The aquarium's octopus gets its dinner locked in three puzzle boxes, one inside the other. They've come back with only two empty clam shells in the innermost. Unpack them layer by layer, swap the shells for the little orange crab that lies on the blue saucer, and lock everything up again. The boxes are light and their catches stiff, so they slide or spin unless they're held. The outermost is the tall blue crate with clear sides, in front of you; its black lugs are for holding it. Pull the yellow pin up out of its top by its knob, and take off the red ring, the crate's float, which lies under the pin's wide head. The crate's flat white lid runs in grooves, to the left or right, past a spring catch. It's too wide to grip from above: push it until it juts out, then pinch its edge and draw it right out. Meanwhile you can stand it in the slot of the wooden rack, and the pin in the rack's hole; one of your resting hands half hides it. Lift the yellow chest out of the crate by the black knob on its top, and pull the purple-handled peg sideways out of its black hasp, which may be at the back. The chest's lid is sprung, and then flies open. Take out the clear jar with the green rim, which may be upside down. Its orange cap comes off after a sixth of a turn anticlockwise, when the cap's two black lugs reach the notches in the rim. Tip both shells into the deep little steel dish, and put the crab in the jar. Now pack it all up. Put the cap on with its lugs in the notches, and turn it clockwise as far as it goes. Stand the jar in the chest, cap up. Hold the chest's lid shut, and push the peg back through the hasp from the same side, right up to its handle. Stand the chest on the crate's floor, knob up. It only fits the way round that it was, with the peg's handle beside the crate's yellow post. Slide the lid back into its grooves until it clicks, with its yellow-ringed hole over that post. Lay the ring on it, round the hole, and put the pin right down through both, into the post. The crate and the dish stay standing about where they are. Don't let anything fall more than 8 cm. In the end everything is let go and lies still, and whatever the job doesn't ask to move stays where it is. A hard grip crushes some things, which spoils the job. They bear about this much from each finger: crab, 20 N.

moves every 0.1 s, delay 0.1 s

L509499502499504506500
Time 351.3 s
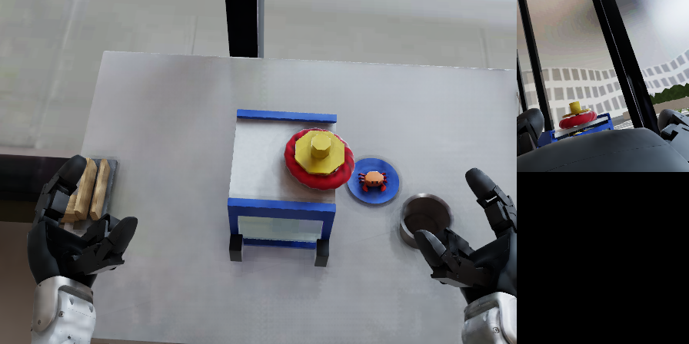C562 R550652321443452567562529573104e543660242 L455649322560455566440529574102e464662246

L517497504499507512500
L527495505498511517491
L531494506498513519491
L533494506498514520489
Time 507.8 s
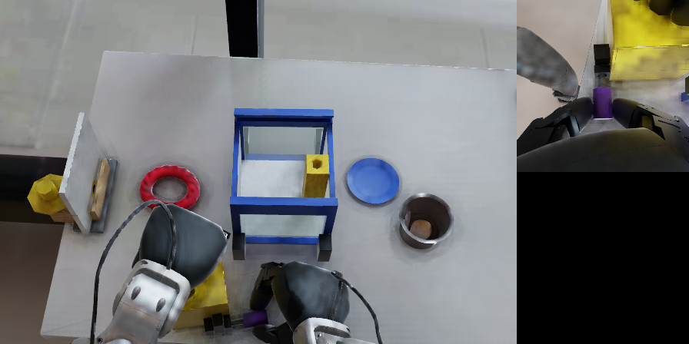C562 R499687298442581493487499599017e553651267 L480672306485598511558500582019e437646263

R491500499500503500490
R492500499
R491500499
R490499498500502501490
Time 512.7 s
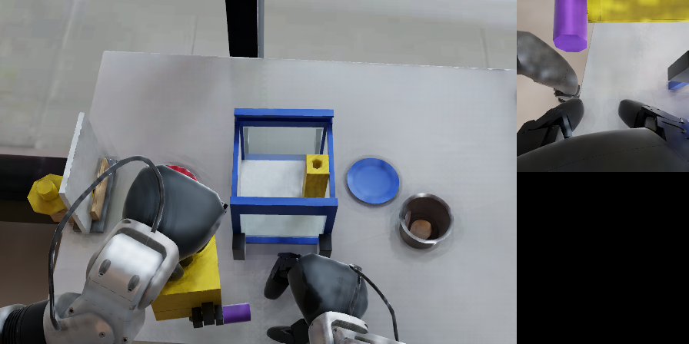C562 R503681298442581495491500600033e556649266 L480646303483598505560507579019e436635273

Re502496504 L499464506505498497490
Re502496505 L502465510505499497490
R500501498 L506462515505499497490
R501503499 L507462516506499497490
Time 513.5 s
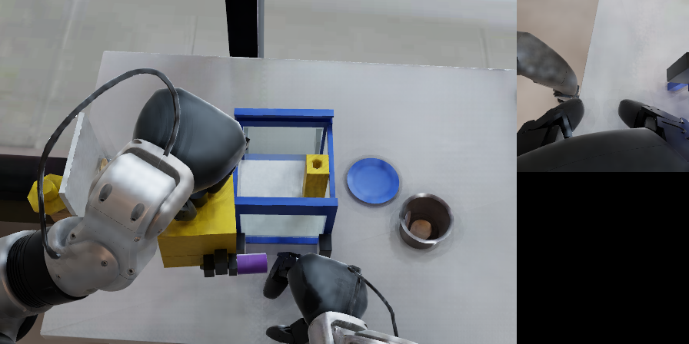C562 R503681298441581495491499600033e557649267 L485627311483598507565506576019e443622284

L520491534504502497490e516489510
L524491538505503497490
L515491528505501497490
L515492528505501497490
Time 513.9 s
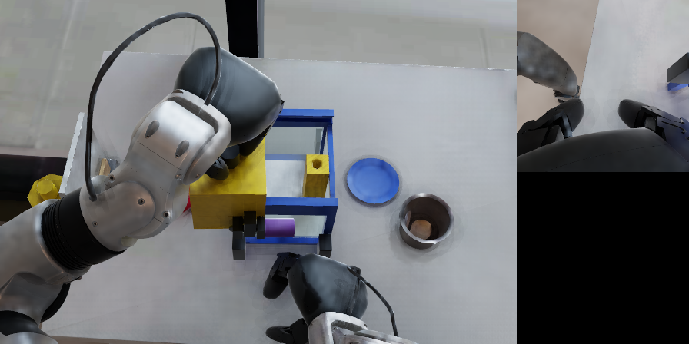C562 R503681298441581495491499600033e557648267 L493628321483598507569507572019e449620288

L516490529505501497490
L518488530506501497490
Re502496504 L511488524505500497490
Re502496504 L508489520505500497490
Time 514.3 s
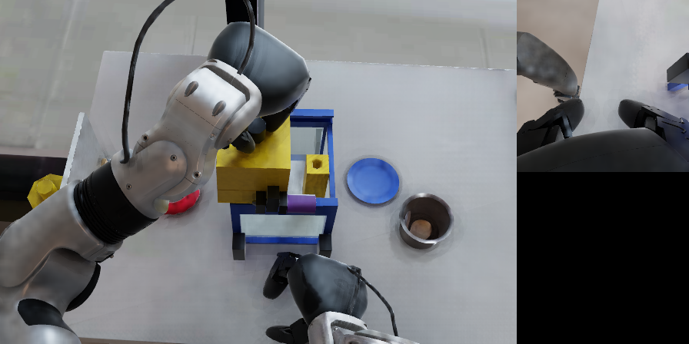C562 R503681299442581496491499600033e557648267 L499629329484598507571507570019e456618290

L508489518505500497490
L509489517506500497490
L507488514506500497490
L504490511506499497490
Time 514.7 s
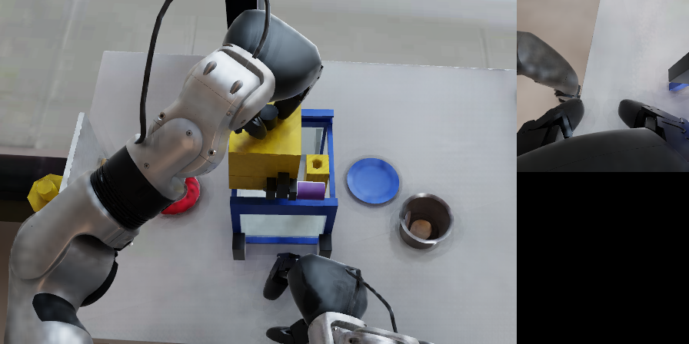C562 R503681298441581495490500600033e557648268 L501631333484598507573507568019e459618291

L503491509506499497490
L503492508506499496490
L502494508506499497490
L502494507506499497490
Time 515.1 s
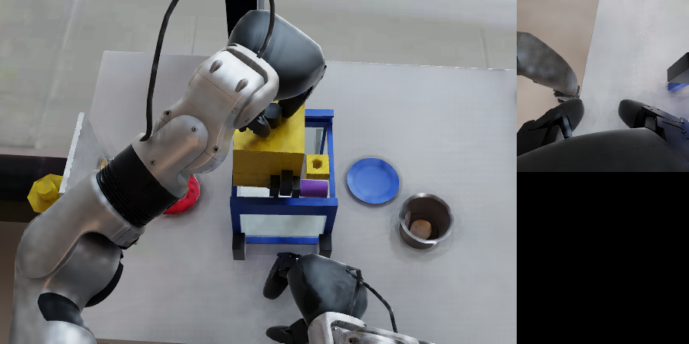C562 R503681298441581495491499600033e557648268 L502632334484598507573507568019e460618291

L502490507506498497490
L501487507506498497490
L501486507506498497490
L500486507506498497490
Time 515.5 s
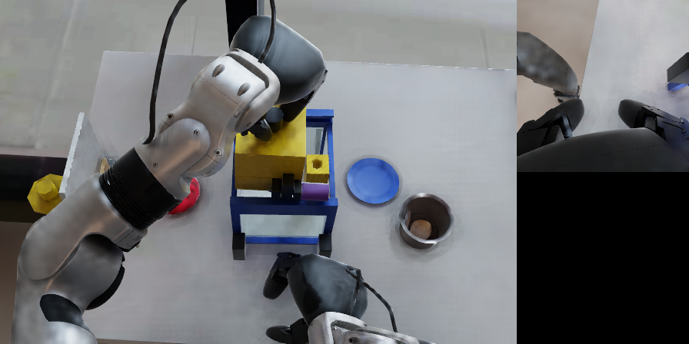C562 R503681298441581495491499600033e557647268 L502634334485599507573507568019e460619291

L501485506506498498490
L501485506506498498490
L500488505505498498490
L500492503503499498490
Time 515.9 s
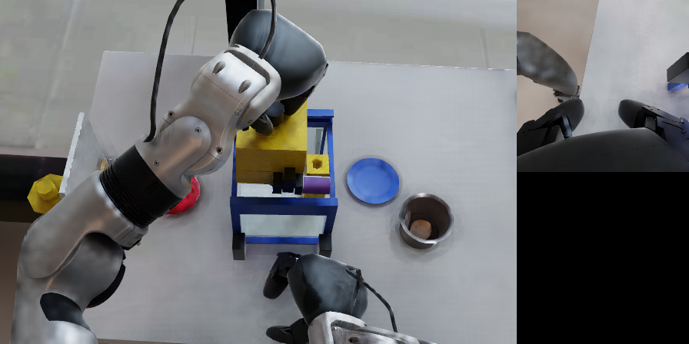C562 R503681298441581495491499600033e557647268 L503632335485598510573504568019e460618291

L500494502
L500496501
hold
hold
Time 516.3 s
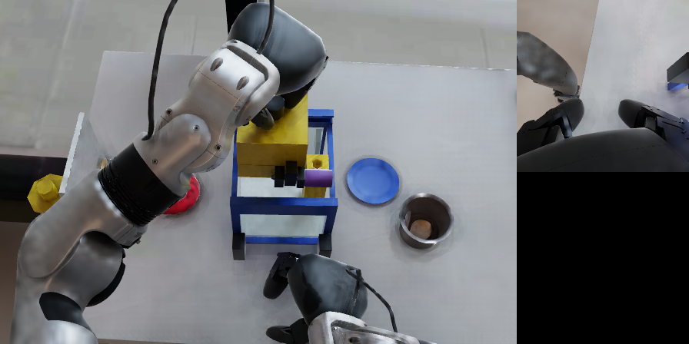C562 R503681298441581495491499600033e557647268 L503631336486598512572502569019e460618291

hold
L500502501499499500490
L500504503498499499490
L500510503
L501515501
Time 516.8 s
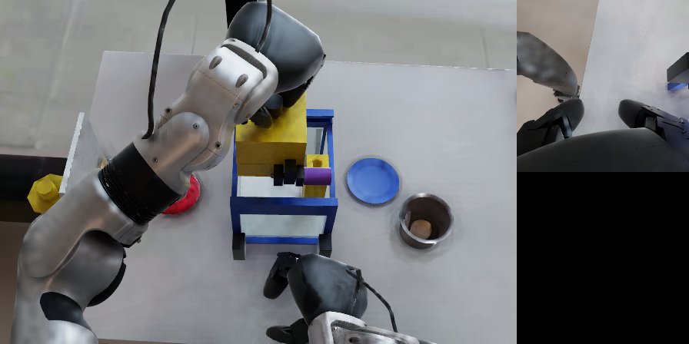C562 R503681298441581495491499600033e557647268 L502631337487599511571502570019e460618291

L502519499
L502521499
L502521498
L502521498
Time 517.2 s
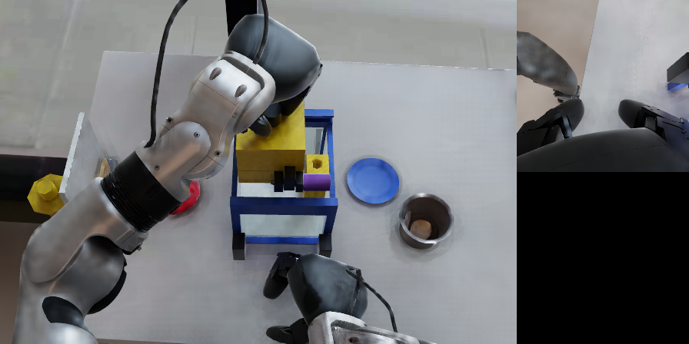C562 R503681298441581495491499600033e557647268 L502637337488599510571501570019e460621291

L502524498
L502527499
L501529499
L502528499
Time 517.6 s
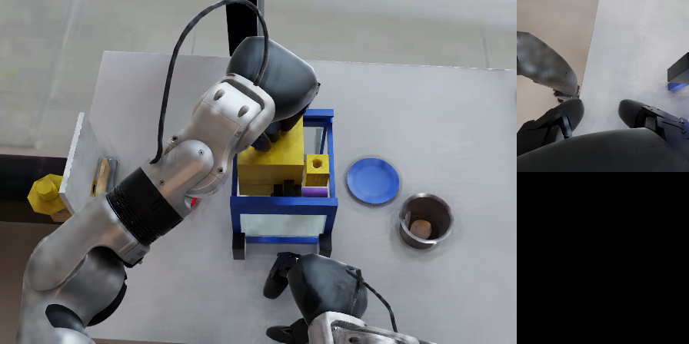C562 R503681298441581495491499600033e557647268 L502644337488599510571501570019e460625290

L501519498
L501517498
L501518498
L501519498
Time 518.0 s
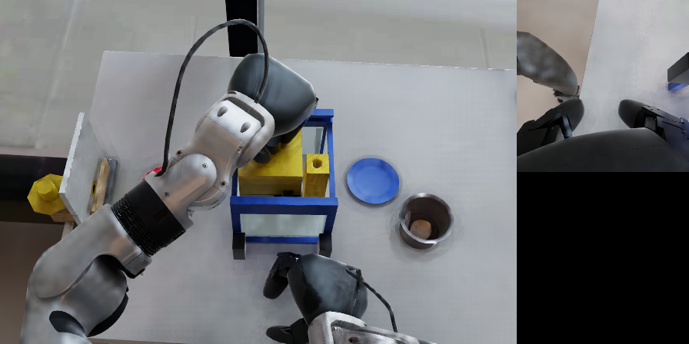C562 R503681298441581495491499600033e557647268 L502651337488599511571501570019e460629289

L502514498
L502512498
L502512498
L501513498
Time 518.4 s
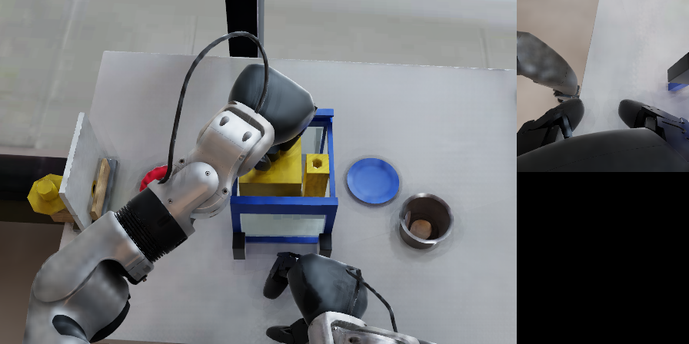C562 R503681298441581495491499600033e557647268 L502655337488599511571501570019e460630288

L502513498
L502513498
L502512497
L501509497
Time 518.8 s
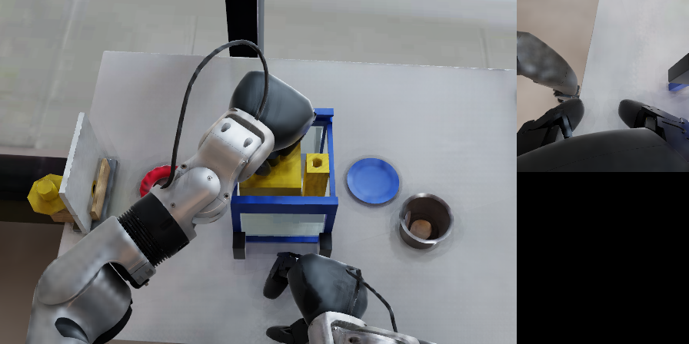C562 R503681298441581495491499600033e557647268 L502658337488599511571501570019e460632288

L502506497
L502505497
L502505497
L502504497
L502504497
L501503497
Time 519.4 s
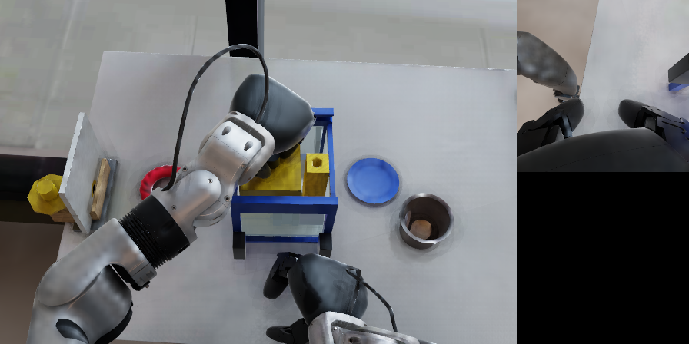C562 R503681298441581495491499600033e557647268 L502659337488599511571501570019e460632288

L501502498
L501502498
L500502499
L500502499
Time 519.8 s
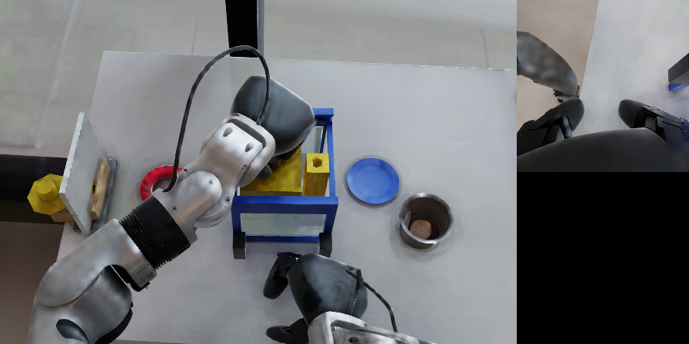C562 R503681298441581495491499600033e557647268 L503659337488599511572501570019e460632288

L500502499
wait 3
L500501499499499500529
L500501499499499500529
L500501500500499500519
L499501500500500500514
L499501500500500500511
